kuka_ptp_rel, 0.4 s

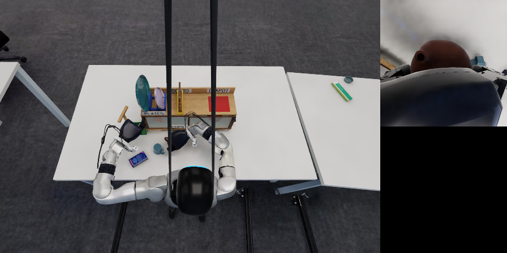R joints -71 -11 79 39 -78 -51 -52, 269 91 74, 21 25 -95, -79 61 -1, 88, tips -24 30 118, -27 132 119, -53 46 56. L joints 50 90 33 -14 29 -19 20, 273 277 197, 51 12 -85, 61 -75 26, 40, tips 10 59 125, 15 114 123, 51 52 62. Camera -139 14 1049, 46 0 -89, 4 -100 2

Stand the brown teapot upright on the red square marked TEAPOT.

R: PTP_REL {A1 0.41, A2 -9.57, A3 -7.24, A4 -12.18, A5 13.52, A6 -0.74, A7 21.40}
R: GRIP(44.5)
L: GRIP(46.2)
